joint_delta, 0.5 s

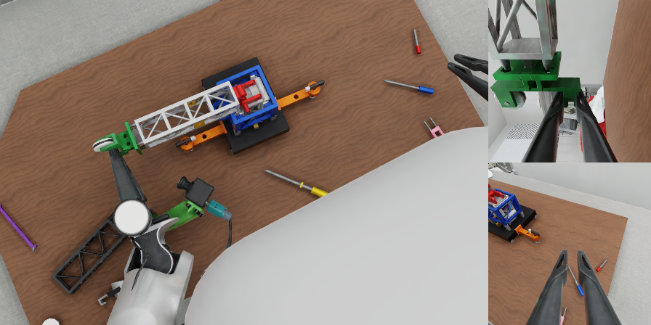R joints 25 -46 -20 -17 47 25 12, 243 -282 174, 85 37 -37, 40 -92 -1, 10. L joints -29 20 -56 29 58 31 35, 341 124 95, 100 -6 0, 0 1 -100, 12. Camera 151 45 817, 15 -8 -99, -45 -89 0

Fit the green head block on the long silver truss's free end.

L510481524500527486496488
